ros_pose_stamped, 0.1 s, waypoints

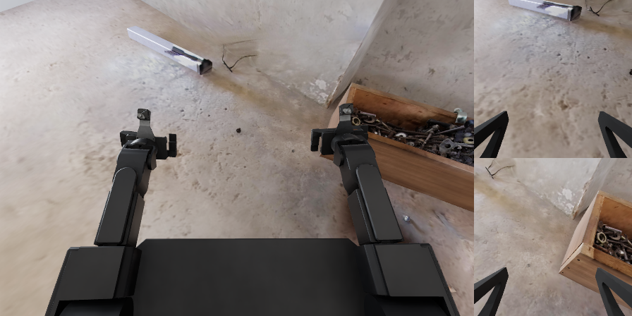R 606 -263 253, 84 -9 -53, -1 -99 15, 99. L 598 275 237, 82 10 -57, 2 -99 -14, 99. Base. Camera 219 24 765, 50 0 -87, 0 -100 0
right_pose: {position: {x: 0.6063, y: -0.2630, z: 0.2531}, orientation: {x: 0.875, y: 0.030, z: 0.479, w: 0.068}}
right_gripper: {position: 0.0989}
left_pose: {position: {x: 0.5978, y: 0.2747, z: 0.2374}, orientation: {x: -0.885, y: 0.024, z: -0.461, w: 0.067}}
left_gripper: {position: 0.0989}
base: {forward: 0.0000, left: 0.0000, turn_left: 0.000}

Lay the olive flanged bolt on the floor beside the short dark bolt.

right_pose: {position: {x: 0.6062, y: -0.2631, z: 0.2525}, orientation: {x: 0.875, y: 0.029, z: 0.479, w: 0.068}}
left_pose: {position: {x: 0.5979, y: 0.2748, z: 0.2372}, orientation: {x: -0.884, y: 0.024, z: -0.461, w: 0.067}}
base: {forward: 0.0244, left: -0.0071, turn_left: 0.032}
